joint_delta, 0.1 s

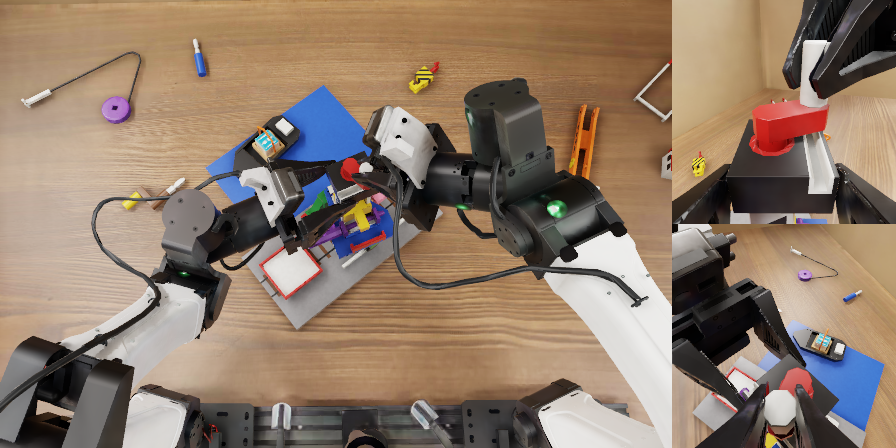R joints 24 74 65 -30 -37 -28, 288 -8 286, 32 80 -51, 93 -36 3, 15. L joints -17 82 23 59 50 0, 292 26 233, 39 -92 1, -92 -39 0, 52. Camera 29 21 890, 31 1 -95, -1 -100 -1

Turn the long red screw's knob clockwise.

R485507512483491489498 L488518502499483496494
